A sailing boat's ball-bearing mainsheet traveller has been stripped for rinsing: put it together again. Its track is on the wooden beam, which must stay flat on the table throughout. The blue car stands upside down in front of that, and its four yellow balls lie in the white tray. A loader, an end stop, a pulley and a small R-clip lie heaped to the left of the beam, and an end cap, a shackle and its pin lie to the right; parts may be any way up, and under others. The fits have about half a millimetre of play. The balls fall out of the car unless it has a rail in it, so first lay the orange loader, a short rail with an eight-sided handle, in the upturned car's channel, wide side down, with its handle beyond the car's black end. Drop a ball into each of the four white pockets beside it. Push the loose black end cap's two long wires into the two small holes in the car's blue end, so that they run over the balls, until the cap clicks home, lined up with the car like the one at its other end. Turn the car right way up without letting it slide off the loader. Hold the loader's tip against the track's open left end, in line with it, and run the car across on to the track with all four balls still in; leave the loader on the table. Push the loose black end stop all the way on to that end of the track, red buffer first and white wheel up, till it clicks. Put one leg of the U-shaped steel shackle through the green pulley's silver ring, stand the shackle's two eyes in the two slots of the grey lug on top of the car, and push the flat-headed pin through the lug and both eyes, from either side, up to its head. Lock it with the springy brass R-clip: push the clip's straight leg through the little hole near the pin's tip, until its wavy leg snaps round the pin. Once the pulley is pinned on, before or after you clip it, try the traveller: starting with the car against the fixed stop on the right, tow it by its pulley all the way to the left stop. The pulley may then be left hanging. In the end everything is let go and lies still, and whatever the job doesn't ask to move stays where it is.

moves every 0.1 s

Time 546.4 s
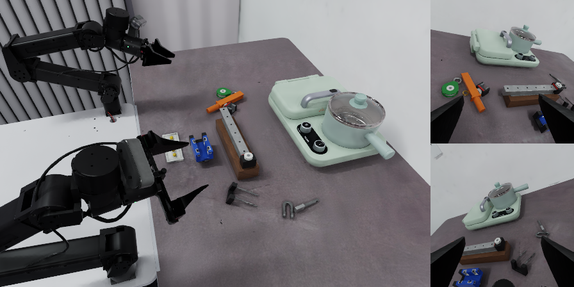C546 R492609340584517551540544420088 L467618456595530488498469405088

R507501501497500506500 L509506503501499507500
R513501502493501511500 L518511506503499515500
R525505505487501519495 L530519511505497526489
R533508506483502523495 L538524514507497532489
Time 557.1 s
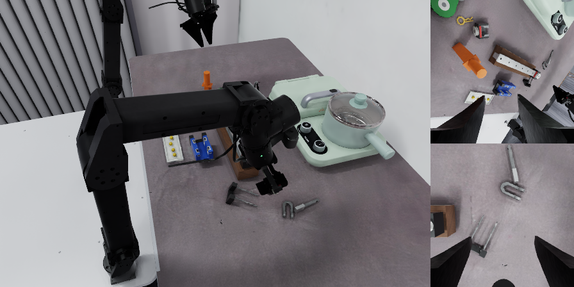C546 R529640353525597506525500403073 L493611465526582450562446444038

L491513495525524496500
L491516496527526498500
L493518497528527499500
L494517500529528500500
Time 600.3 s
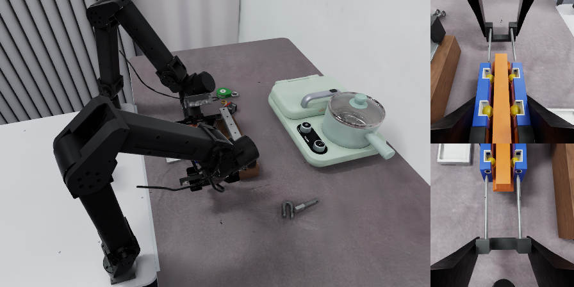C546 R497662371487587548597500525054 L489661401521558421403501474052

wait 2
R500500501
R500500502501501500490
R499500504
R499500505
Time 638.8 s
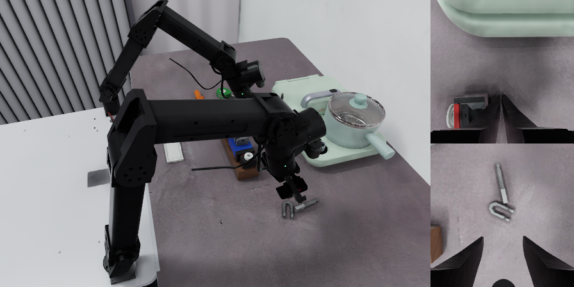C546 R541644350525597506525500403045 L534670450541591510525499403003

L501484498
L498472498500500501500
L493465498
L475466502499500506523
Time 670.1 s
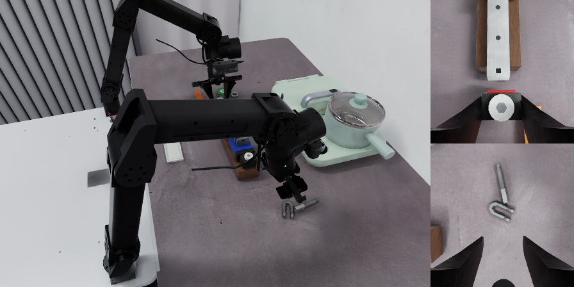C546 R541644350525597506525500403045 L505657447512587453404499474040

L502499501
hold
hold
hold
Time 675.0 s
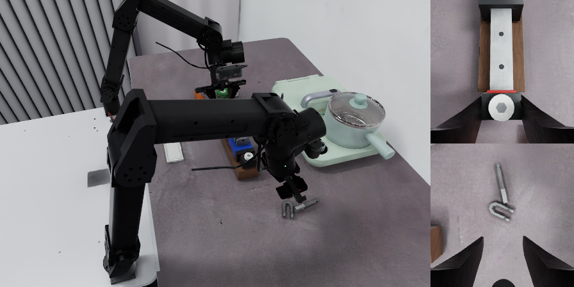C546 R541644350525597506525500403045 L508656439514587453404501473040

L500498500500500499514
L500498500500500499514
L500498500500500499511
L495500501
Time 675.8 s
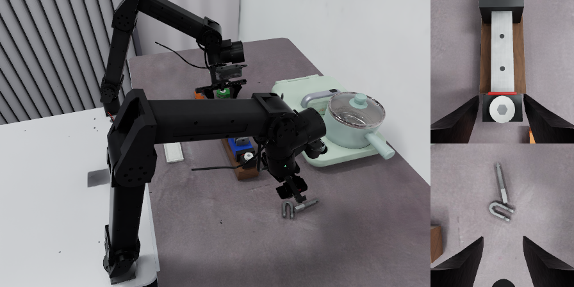C546 R541644350525597506526499403042 L508656439515587453404502474052

R501494501497486503486
R502496500494476505479
R501501499492469507486
R501509498491464508492
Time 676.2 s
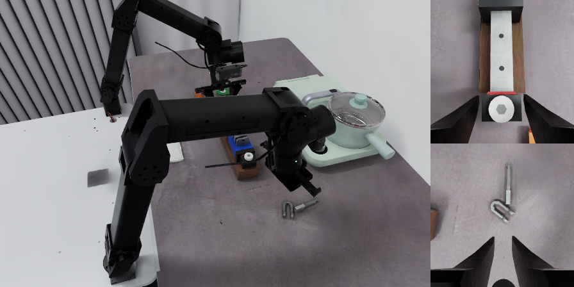C546 R543643350518598505552495415019 L508656439515587453404502474052

R501514498490462509500
R500518499490461509500
R500520499490461509500
R501524499490462508500
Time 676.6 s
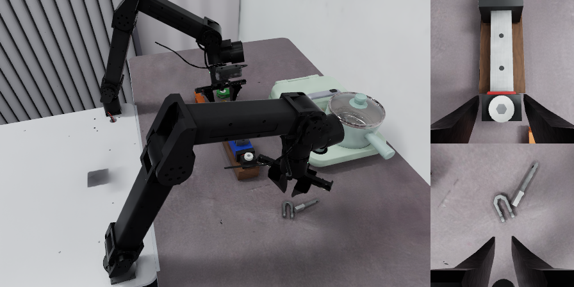C546 R544650349507600499585494448019 L508656439515587453404502474052

R501528499490463508500
R500529499492469507500
R501527499494475506500
R500516499496486503500
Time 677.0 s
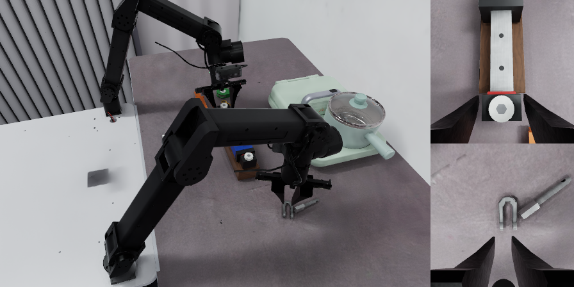C546 R545658348501600492598497479019 L508656439515587453404502474052

R499508500498493502500
R499502501
R498501500
R498501500
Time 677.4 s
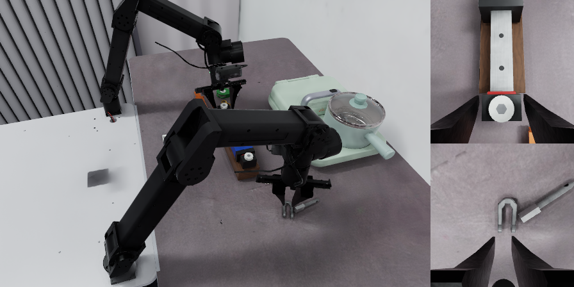C546 R546660348501600491599497484019 L508656439515587453404502474052

R498501500
R498501500
R498501500
hold
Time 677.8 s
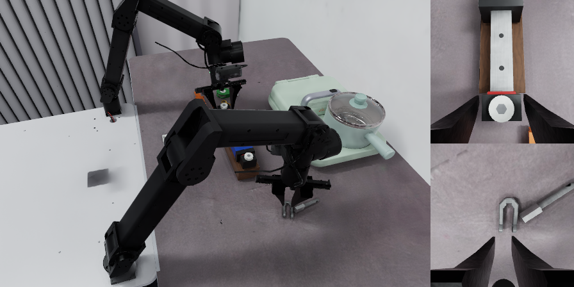C546 R546660348500600490599498485019 L508656439515587453404502474052

hold
R499510499
R499519498501502500500
R500522498
R502520499
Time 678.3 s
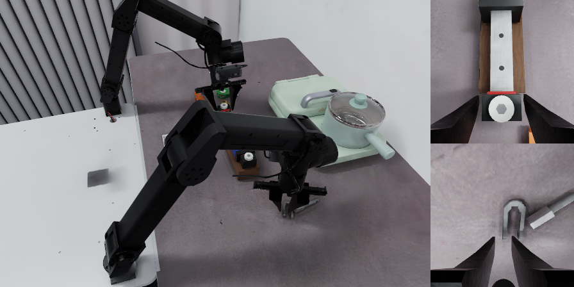C546 R544666347499599490599499484019 L508656439515587453404502474052

R503516500
R502513500
R502507500
R502503500
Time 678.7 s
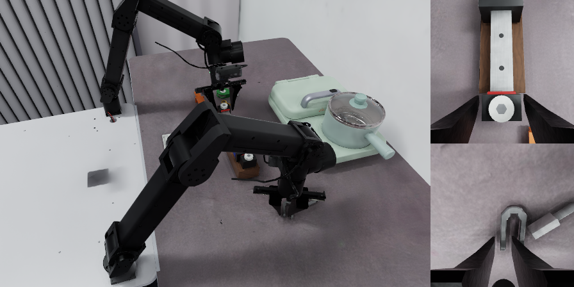C546 R545670347500600490599499484019 L508656439515587453404502474052

R501501500500501500482
R501501500500501500482
R501500500500501500494
hold
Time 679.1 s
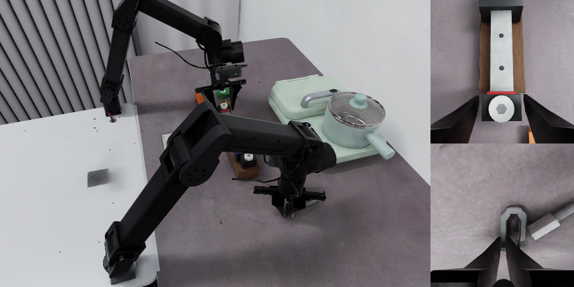C546 R545670347500600490599499484006 L508656439515587453404502474052

hold
hold
R500492500
R500483500
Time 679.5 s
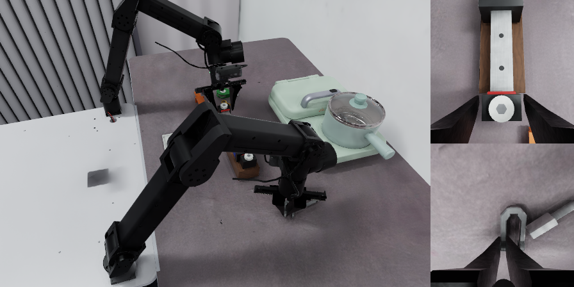C546 R545669347500600490599499483006 L508656439515587453404502474052

R493476501500494500496
R486472502500488500496
R475476504500475500496
R467483506499465500496
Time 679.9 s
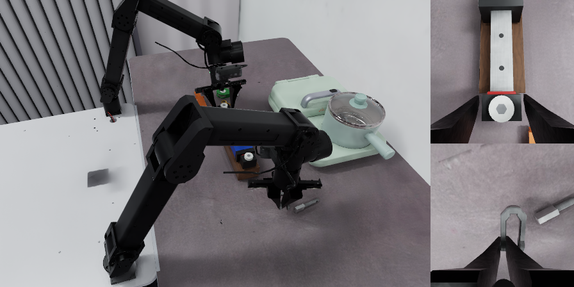C546 R539661347501600491600499501006 L508656439515587453404502474052

R463492507499459500496
R464497507499456499496
R464506506499456499496
R463512507500455498496
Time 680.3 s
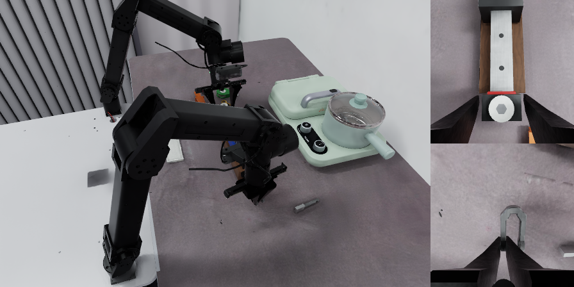C546 R525661350505600492586500551006 L508656439515587453404502474052

R468516507500460498496
R473516507500465498496
R484515506501476499496
R492513504501485499496
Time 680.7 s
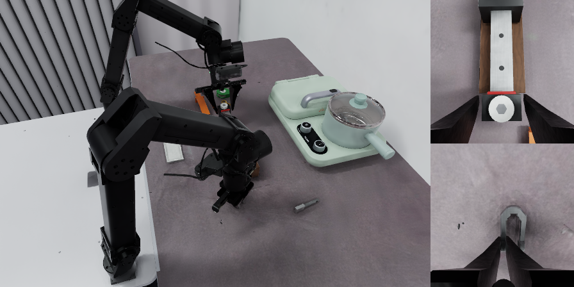C546 R516668352508600494562500579006 L508656439515587453404502474052

R498510502501493499496
R499507502500496499496
R499503502
R498501501
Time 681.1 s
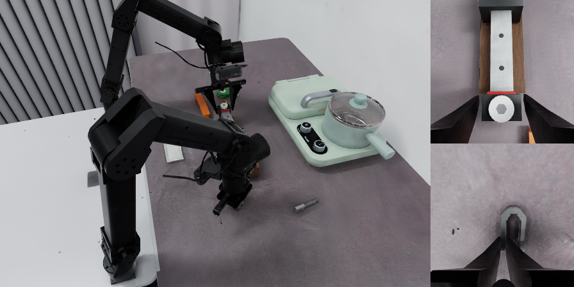C546 R516670353509600495559499581006 L508656439515587453404502474052

hold
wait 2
R499499500500499500515
R499499499500499500515
R499491500500500500512 L499493502
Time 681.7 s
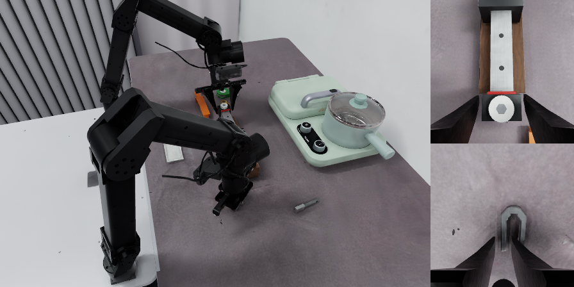C546 R515670353509600496558499582019 L508656439515587453404502474052

R499483501 L498487506
R495478504496501494505 L497478514500498500500
R490478506491501489505 L496474520500495500500
R485488512484501479516 L496480532499482500500
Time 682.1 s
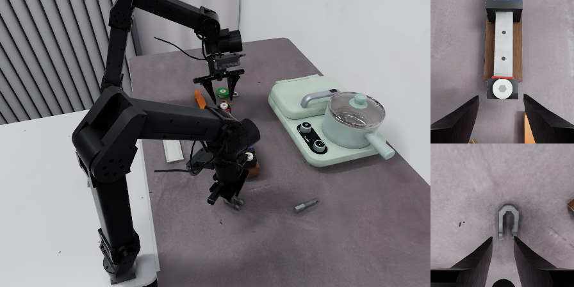C546 R513662356519598489556498583027 L506648445518587453405502468052

R484497515480503472514 L496488542499471501500
R488500513482504472515 L498500549500464501500
R493499510486504476508 L500508552501461501500
R499498503492504485500 L500514552501460500500
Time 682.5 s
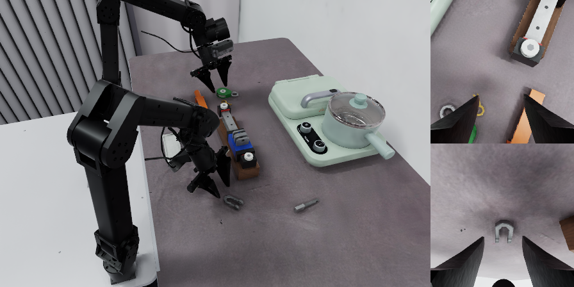C546 R507662361544585471556500583044 L504648459532587462423500436052

R500498499497503493500 L501516553501460500500
R503497498500502497500 L502520551501462499500
R502498499 L503524549501464499500
R502498499 L503523539501472499500
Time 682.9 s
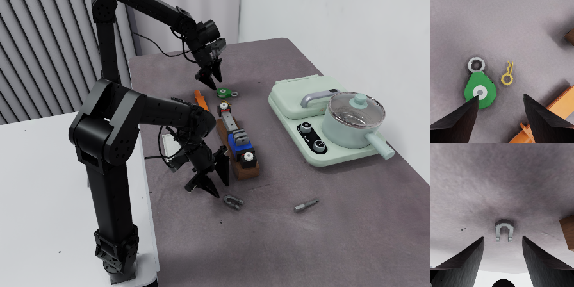C546 R507662361548582468557499582044 L502657478545587481464499407052

R502498499 L503521531501478499500
R501499499 L503512518502487499500
L504504509502494499500
L504499505502497499500
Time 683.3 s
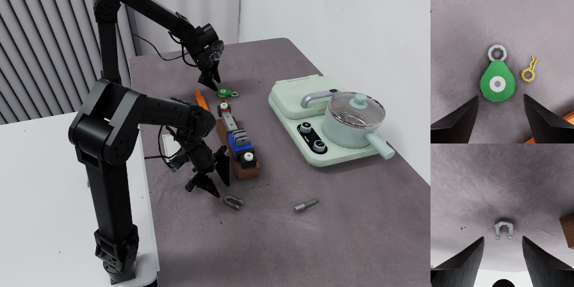C546 R507662361548581468557498582044 L502662483547587488477499403052

L503499504
L503499505
L503500505
L503499503
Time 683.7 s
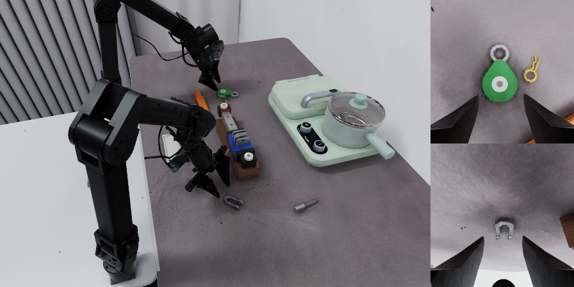C546 R507662361548581468557498582044 L503662484547587489478500402052

L502499502
L501499501
hold
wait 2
R505506498 L505507499
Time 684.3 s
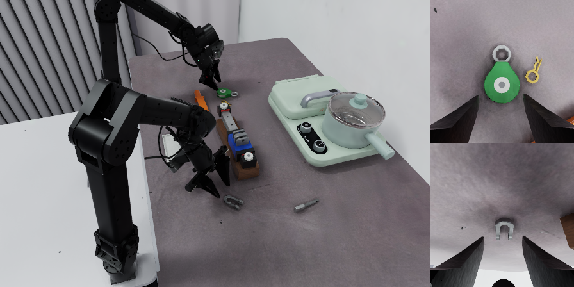C546 R508662361548581468558498582044 L503662484548587490479501402052

R510513495 L510515497500501499500
R512516495 L512519497
R510514497 L511517497
R507511499 L508513498
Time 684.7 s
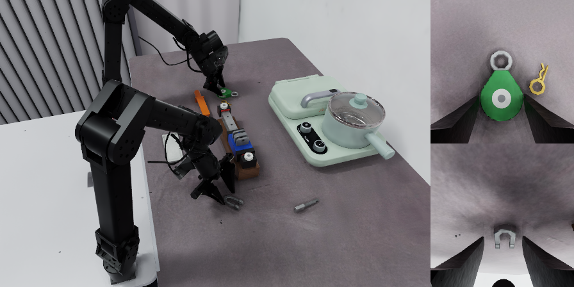C546 R511667359548581467558498581044 L507668483548587490478501403052

R506509499 L507510499
R504505500 L504505500
R502502500 L502502500
R500501501500500500470 L500500500500500499485
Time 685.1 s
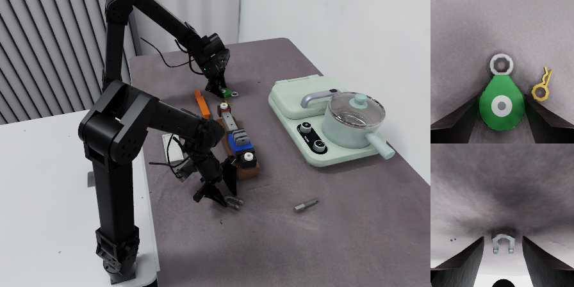C546 R512669358548581468558498581038 L509670483549587490478501402051

R500501501500500500470 L500501500500500500485
R500501501500499500482 L499501500499500500489
R500501501500499500490 L499501500499500500489
R500501501500500500490 L499501499499500500489
R500500501500500500490
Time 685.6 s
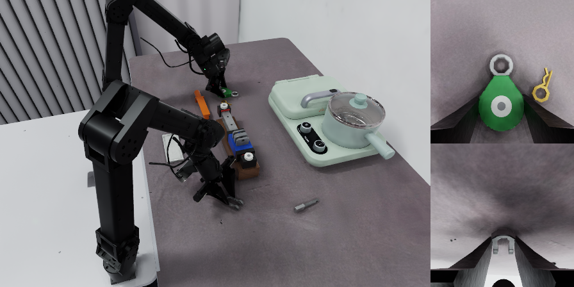C546 R512669358549581467558498581025 L509669483549587490478501402050

R500492501 L499494499
R500484501 L498486499
R500473505506504500490 L499474493500503500490
R500468508511509499490 L502466489500506499490
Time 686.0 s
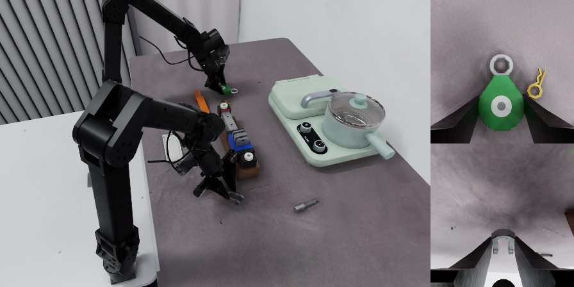C546 R513664359549582469559496581025 L508666483548587489478500403050

R501468513520517498490 L504464474500515500490
R501472516526523497490 L504465461500522501490
R502473520531527496490 L504470449500528501490
R503473523534528495490 L503474446500530501490
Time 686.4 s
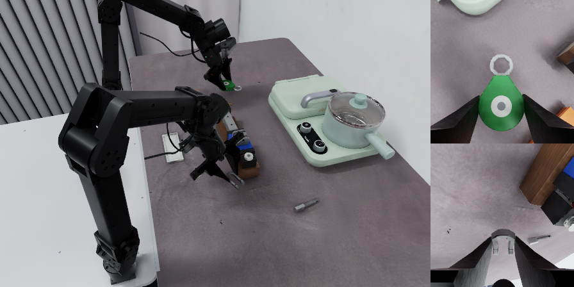C546 R513652366546587485577469555025 L511651468544587477452501412050

R504473525535529495490 L503478443500532501490
R505474526536530495490 L503481442500533501490
R506475527536530495490 L503483441500534501490
R505476527536529494490 L503483441500534501490
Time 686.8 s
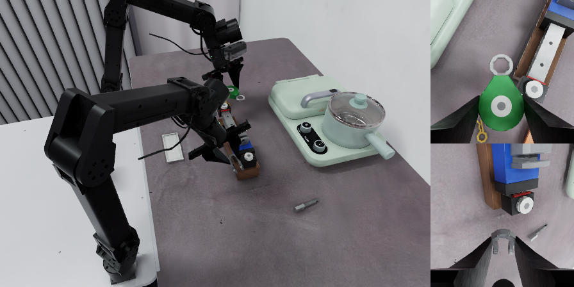C546 R514644373550587503586450509025 L514644447531587462421501439050

R506477527536529494490 L502485441500534501490
R507477527537530494490 L501486441499534501490
R508479527537530494490 L501492442499534501490
R508478527537530493490 L500496442500534501490
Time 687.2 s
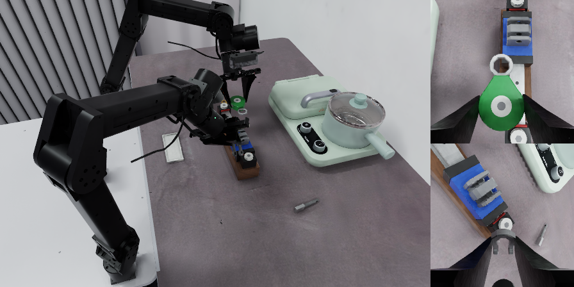C546 R515638383559578519577451459025 L518639425514587453403502476050

R509480526537531493490 L498504453500528502490
R509481526538531493490 L496509463500522502490
R509481525537531493490 L496510482499512502490
R510481524537530493490 L496509494499506501490
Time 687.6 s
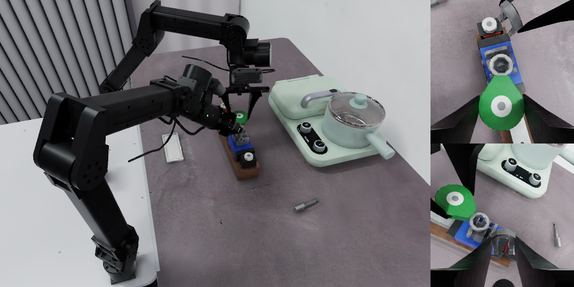C546 R516634393572564525552473419025 L518642413501587451400501500050

R510482522535528493490 L497503499
R509483520534527493490
R507491513523518495490 L499499499
R505497506514511497490 L499498499
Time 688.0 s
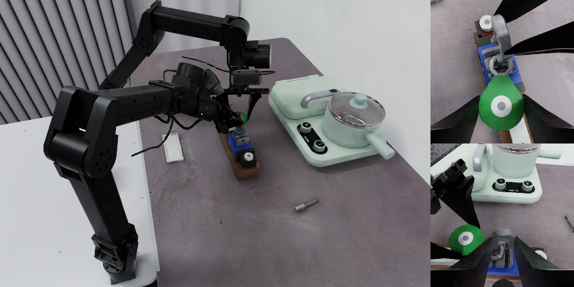C546 R518633399582553523529498404025 L518643413501587451400501501050

R504498501507505498490 L498498499
R503497500503503498490 L498499499
R503494501503502497490
R503494501503502497490
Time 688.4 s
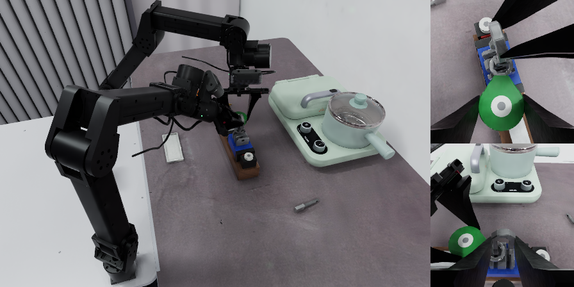C546 R518633399582552523527500404025 L518643413500587451400501501050

R503494501502502498490
R502494500502502498490
R502495500
R501496501
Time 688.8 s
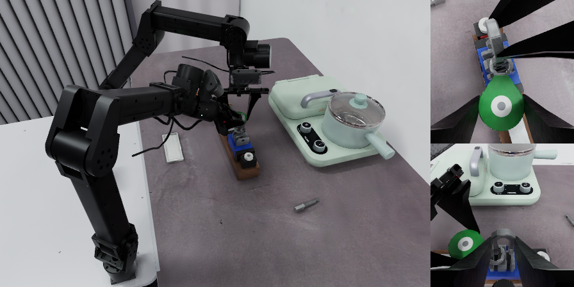C546 R519633399583550522525501403025 L518643413500587450400501501050

R501497500
R500498500
hold
hold
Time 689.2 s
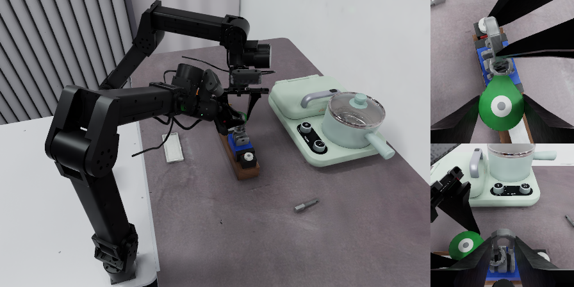C546 R519632399584550522525502403025 L518643413500587450400501501050

hold
R500500500 L501500501501499501490
R500501501
R500503501
R500504501499500499490 L501501501
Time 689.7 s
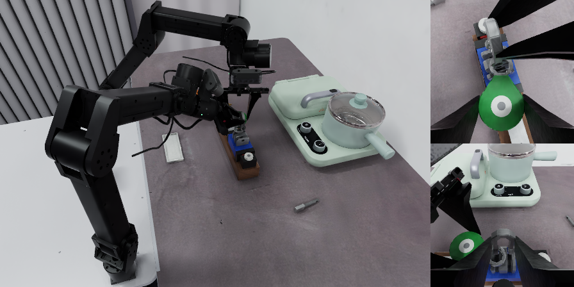C546 R519632400584549523525502403025 L517643413500587451400500501050

R500506500 L501501501
R499508500
R499510500
R499511500
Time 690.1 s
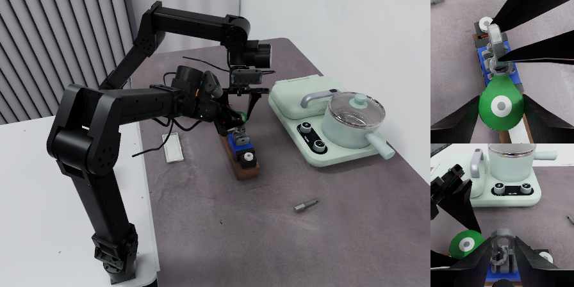C546 R519634400584549523525502403025 L518643413500587451400500501050

R500509499
R500507499
R500507499
R500507499
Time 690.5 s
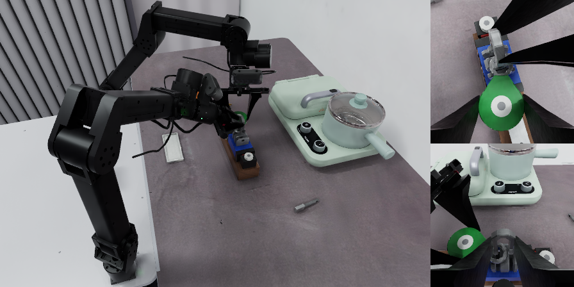C546 R519635400584549523525502403025 L518643413500587451400500500050

R500505499
R500504499
R500503499
R500503499
R500503499
R500503499
R500503499
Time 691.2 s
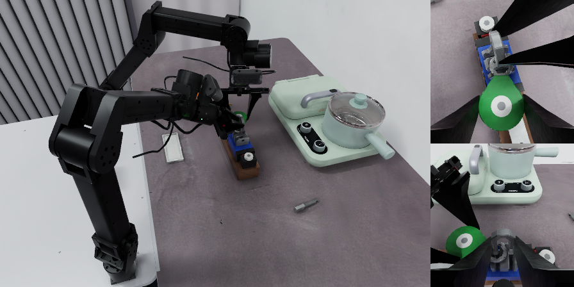C546 R519636400584549522525501403025 L518643413500587451400500500050

R500502499
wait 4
R500501499
R500504499
R500505500
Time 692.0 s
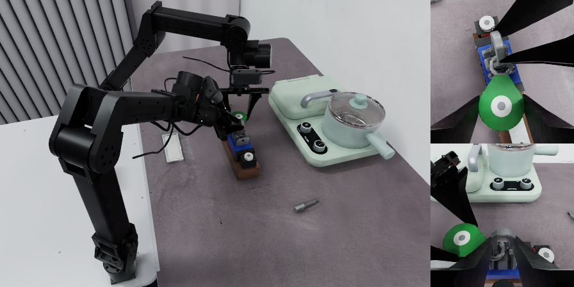C546 R518637400584549522525501403025 L518643413500587451400500500050

R500506501
R500506501
R500506501
R500505500
